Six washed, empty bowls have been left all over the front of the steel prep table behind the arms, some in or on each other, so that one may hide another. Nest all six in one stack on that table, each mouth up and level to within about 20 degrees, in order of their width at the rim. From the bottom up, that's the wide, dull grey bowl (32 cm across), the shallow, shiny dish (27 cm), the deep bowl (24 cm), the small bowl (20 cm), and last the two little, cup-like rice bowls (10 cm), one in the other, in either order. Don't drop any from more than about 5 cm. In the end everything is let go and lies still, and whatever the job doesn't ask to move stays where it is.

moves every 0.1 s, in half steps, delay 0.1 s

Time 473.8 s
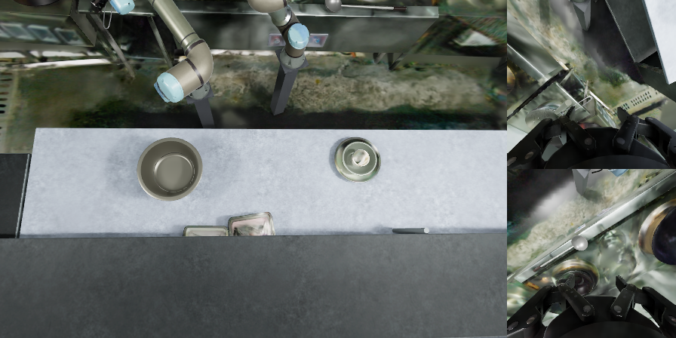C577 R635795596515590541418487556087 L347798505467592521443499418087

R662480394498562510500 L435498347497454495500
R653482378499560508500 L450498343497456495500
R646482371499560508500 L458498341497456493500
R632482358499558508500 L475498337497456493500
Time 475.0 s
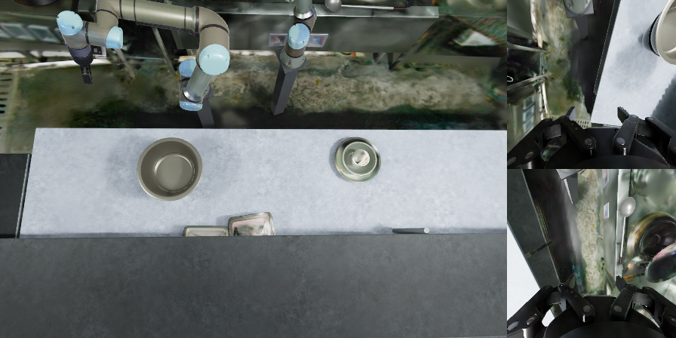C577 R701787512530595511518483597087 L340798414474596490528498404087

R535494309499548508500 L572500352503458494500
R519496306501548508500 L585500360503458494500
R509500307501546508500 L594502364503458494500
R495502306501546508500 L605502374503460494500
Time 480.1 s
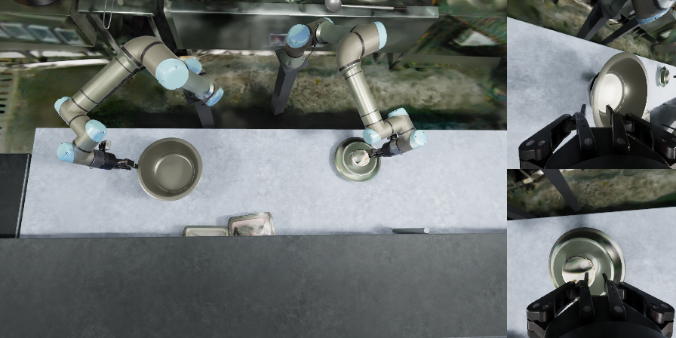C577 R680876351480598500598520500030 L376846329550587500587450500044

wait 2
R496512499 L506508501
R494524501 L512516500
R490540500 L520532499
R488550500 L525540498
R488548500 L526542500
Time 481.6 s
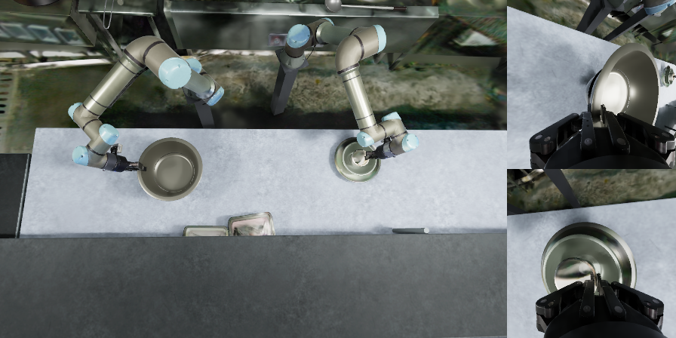C577 R677887351479598500598521500007 L383858329551586500586449500021

R500500502 L500500500500500500479
L498500500500500500479
hold
hold
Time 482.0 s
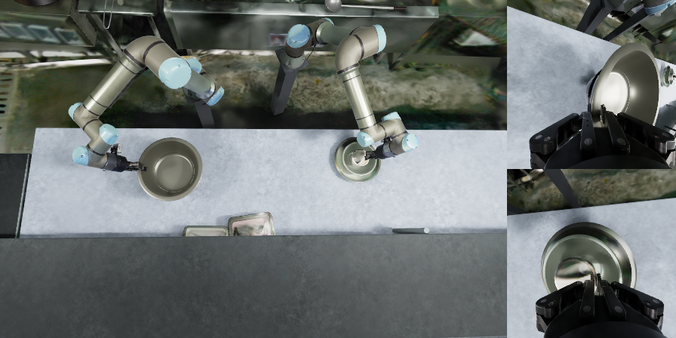C577 R677887351479598500598521500007 L383858329551586500586449500021

R500490500 L500486500
R500478500 L500472500
R502450498 L506440501
R503424496 L512416502
R500404498 L551416509
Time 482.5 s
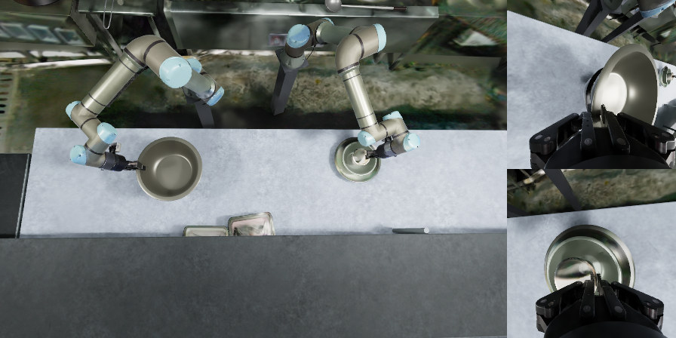C577 R677882352479598501598521500007 L384852329551586500586449500021

R498398498 L586432517
R486406502 L628462524
R473416505 L640478526
R438446518 L651494528
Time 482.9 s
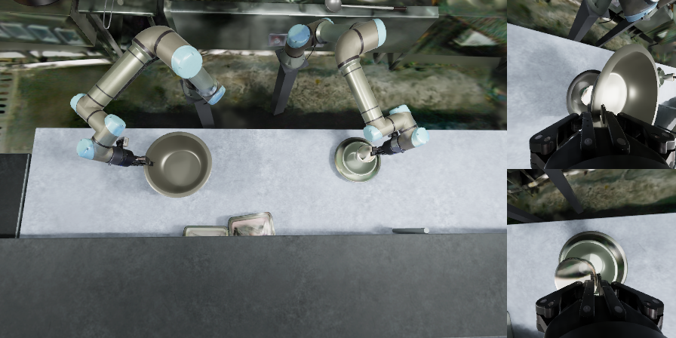C577 R676866352479598501598521500007 L400842332551586500586449500021

R412466526 L651496530
R400488529 L653506530
R406490527 L651510528
R419498525 L649524528
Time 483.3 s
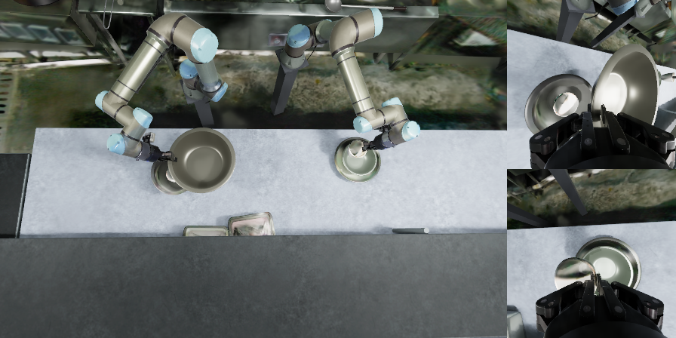C577 R661861357479598501598521500007 L427842337551586500586450500021

R425500522 L646530527
R421516523 L641546528
R412528528 L638552526
R393542532 L631566527
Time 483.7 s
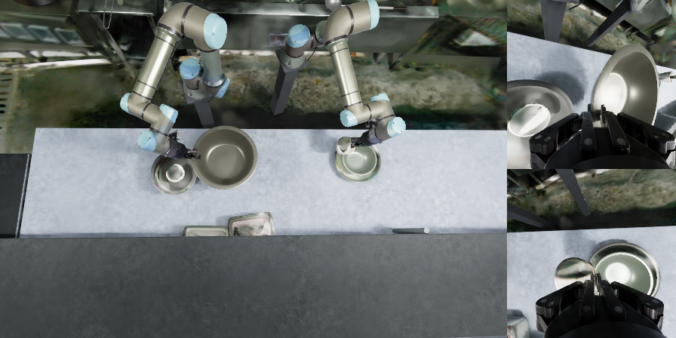C577 R646863362479598501598521500007 L453849342550586500586450500021

R384546535 L626572524
R378550536 L618582524
R384550537 L614586522
R399542531 L604584522
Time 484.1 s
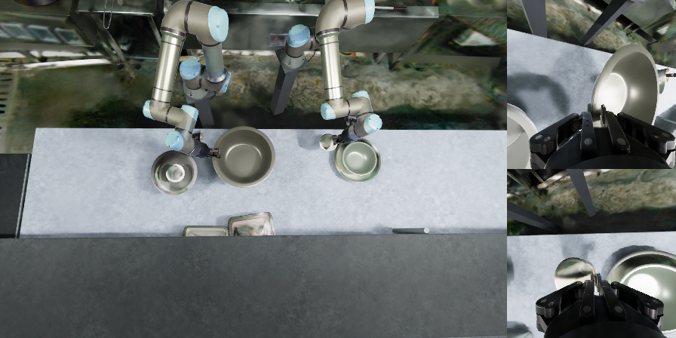C577 R623874370479598501598521500007 L478865347550586500586450500021

R414536526 L596578519
R443522515 L569556514
R460516509 L547540510
R483504503 L520516503
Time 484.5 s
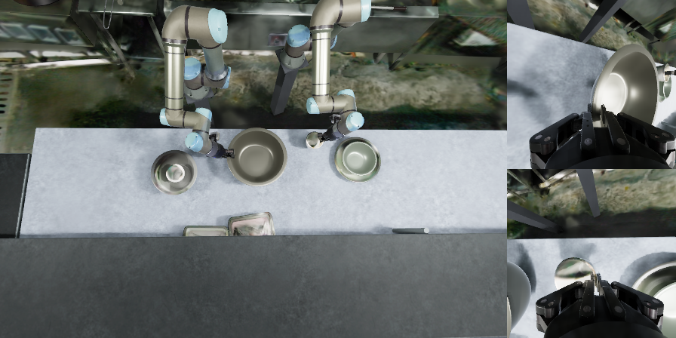C577 R612879374479598501598521500007 L491875350550586500586450500021

R492500501 L510508502
R498496498
R498496498
R498496498
R498496498
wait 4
R500508498 L500516502
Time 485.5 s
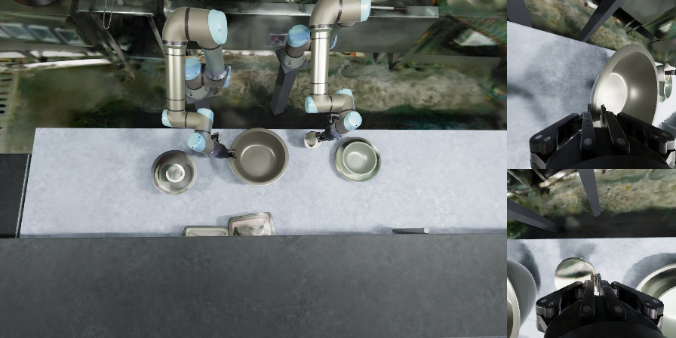C577 R610879374479598500598521500007 L493877350551586500586449500021

R500516498 L500532502
R500532500 L499544504
R499544504 L500542502
R499540504 L500528502
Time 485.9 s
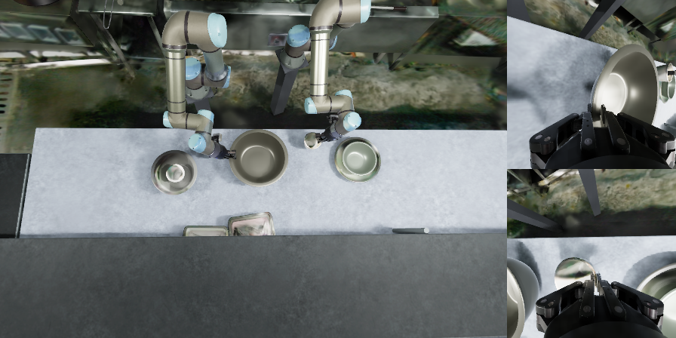C577 R610882373479598500598521500007 L493882350551586500586449500021

R500532502 L500514502
R500518502 L500502502500500498517
R500514502 L502502502500500498517
R499506504500500500517 L502500502500500498517
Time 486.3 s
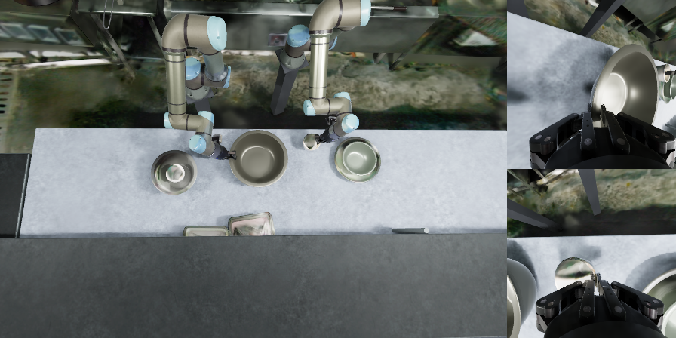C577 R610887373479598500598521500007 L493884350551586500586449500024

R497504504500500500517 L500502502500500500510
R497504504500500500517
R498502502502500500506
hold
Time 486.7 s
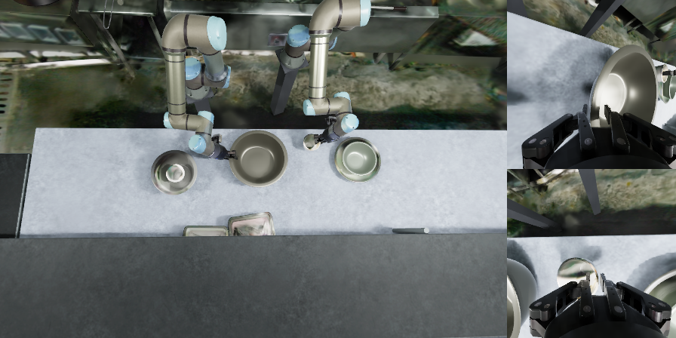C577 R610887374479598499598521500024 L493884350551586500586449500038

hold
R502504502
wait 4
R502488500 L494488501
R506474501 L488478500
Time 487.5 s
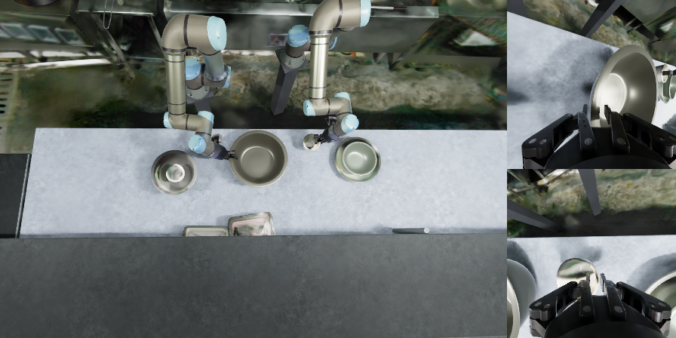C577 R610887374479598501598521500024 L493884350551586500586449500038

R515442496 L470448499
R525422496 L456428497
R557420485498500502500 L428420492499500504500
R587432478497500504500 L411428485501500508500
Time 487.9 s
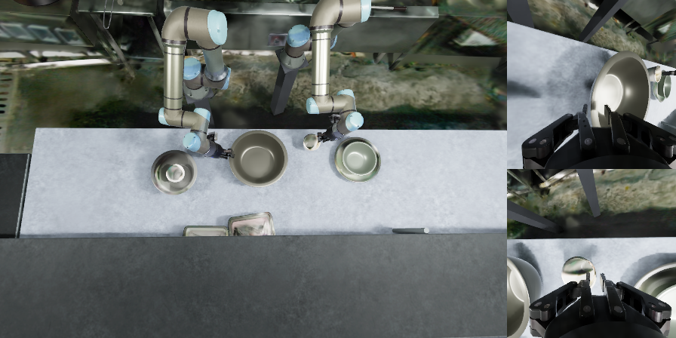C577 R614876374479598501598521500024 L486873350551586500586449500038

R619456468499500508500 L387442474500500512500
R632474466501500508500 L375452470500500512500
R645492460501500508500 L360464464499500516500
R649496459499500508500 L353468461499500516500
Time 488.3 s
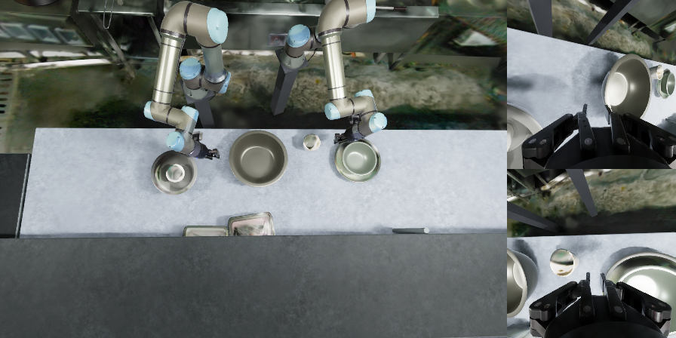C577 R634870368475597500597525500024 L467865346545589500589455500038

R653500457498500510500 L349474460501498518500
R653500459500500510500 L350476462501500516500
R651500457500500510500 L366484465501500516500
R651502459501500508500 L382492468500500514500
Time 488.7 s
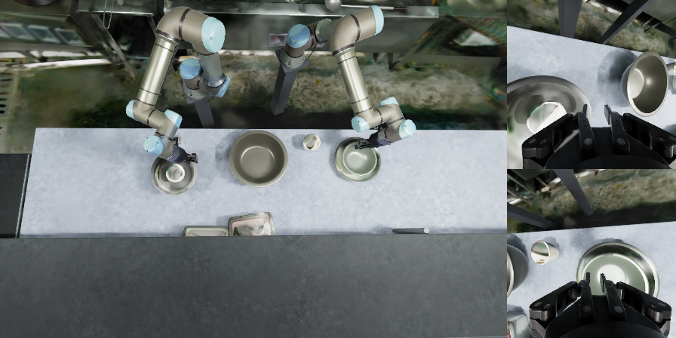C577 R662870361469595500595531500024 L440860339535594500594465500038

R643510460499500508505 L384514468500500514495
R637520461501500508505 L374528466500500514495
R597536468499500508505 L378536467500500514494
R567546477 L389532471500500512500
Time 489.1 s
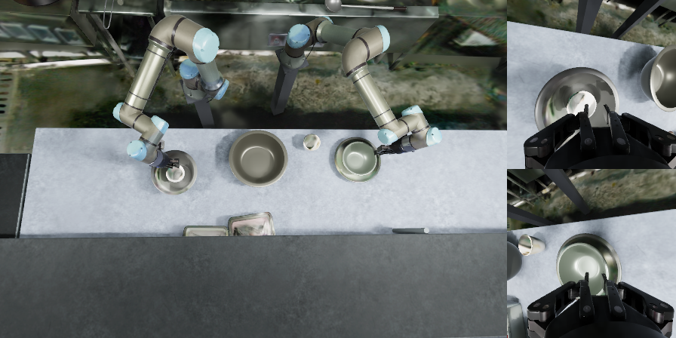C577 R690873353464593500593536500029 L415863332526597500597474500033

R520548491 L423524479500500510500
R503536494 L446516485501500506500
R492520499 L479508492
R496502497 L490504496
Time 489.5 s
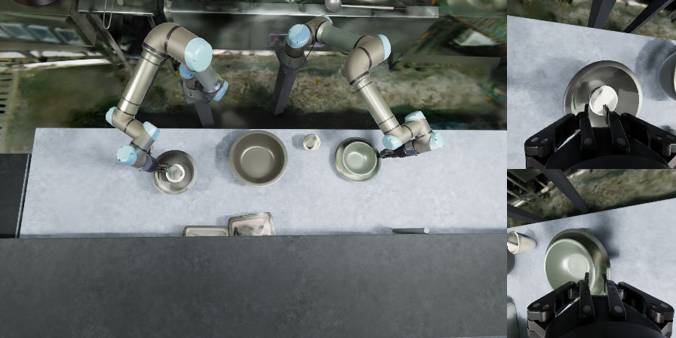C577 R693881352463593500593537500029 L404866329521598500598479500032

R500494498
R498496498
R498496498
R498496498
R500496498
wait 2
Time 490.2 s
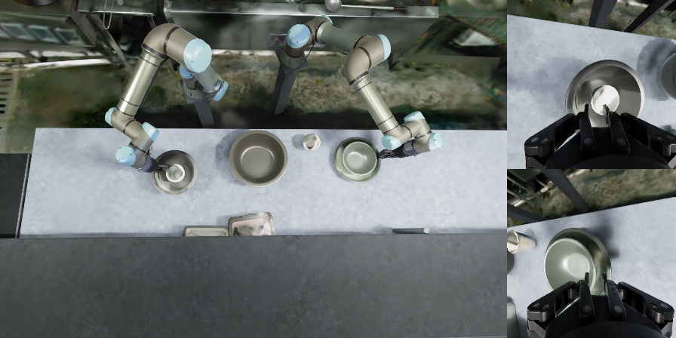C577 R692881351463593500593537500029 L404867329521598500598479500032

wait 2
R494512499500500488500 L502514500499500504500
R488522498500500478500 L504528501500500510500
R482538499501500472500 L508556501501500516494
R484544499500500476500 L510572502500500522494
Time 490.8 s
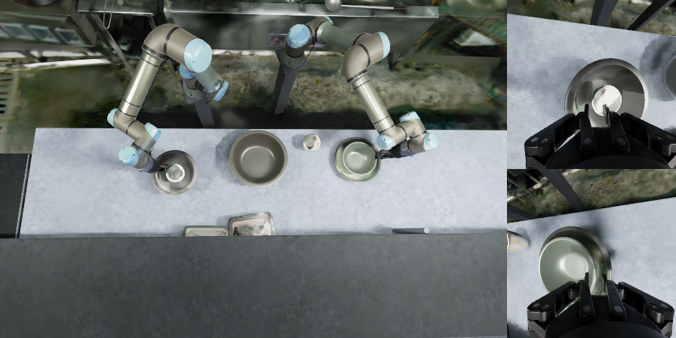C577 R691883351471596500596529500029 L404870329517599500599483500032

R488546500500500486500 L512576502501500520492
R492536501 L510570502499500516500
R496520501500500500471 L506554501501500506500
R496516501502500500471 L504544503
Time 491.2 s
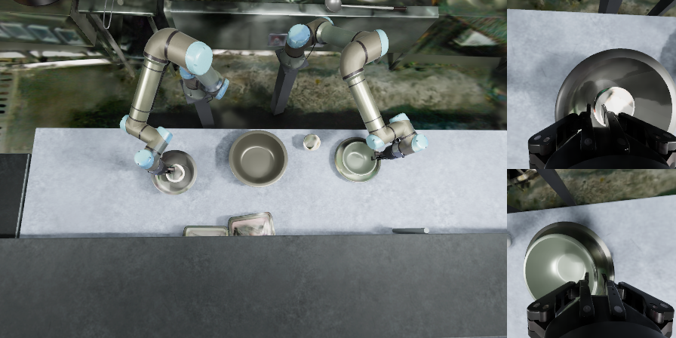C577 R689890351479598500598521500028 L406882329506600500600494500024

R498508500502500500472 L502522502500500498476
R500506500502500500486 L502512502500500500476
R500506502500500500486 L502504502500500500477
R500506502500500500486 L500502502500500500492
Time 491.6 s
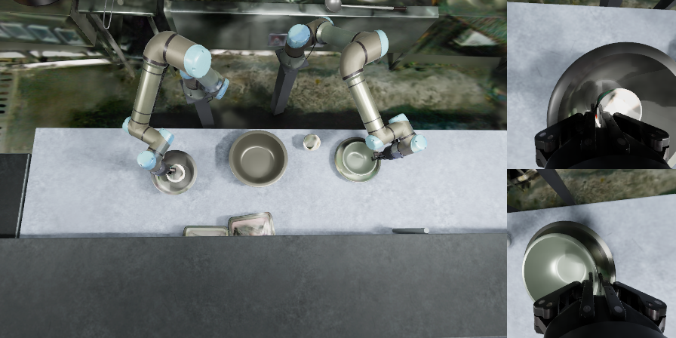C577 R689890351479598500598521500013 L406887329505600500600495500008

R500506502 L500502502500500500492
R500506502 L502502502502500500492
R500506502
R500506502
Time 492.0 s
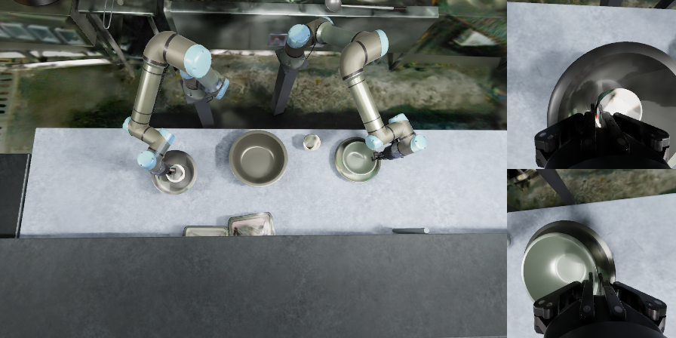C577 R689891351479598500598521500013 L406887329505600500600495500008

R500506502 L500504502
R500506502 L500504502
R500506502 L500502502
R500506502 L501502504
R500506502 L501502504
R500506502 L501502504
R500506502 L501502504
R500494502 L501488504
R500484502 L501474504
R500458502 L500438502
